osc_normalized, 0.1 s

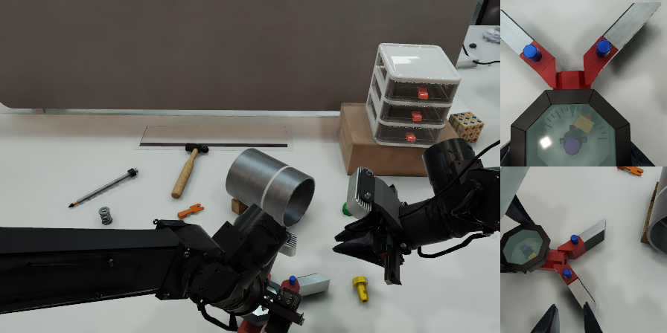R 355 -137 131, 22 77 -60, 96 -27 0, 18. L 302 -9 61, 42 -26 -87, -51 -86 1, 72. Camera -43 1 606, 77 0 -63, 0 -100 0

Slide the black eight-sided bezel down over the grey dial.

[0.000, 0.000, 0.000, 0.000, 0.000, 0.000, 0.60, 0.007, 0.008, -0.003, 0.000, 0.004, 0.006, -0.93]
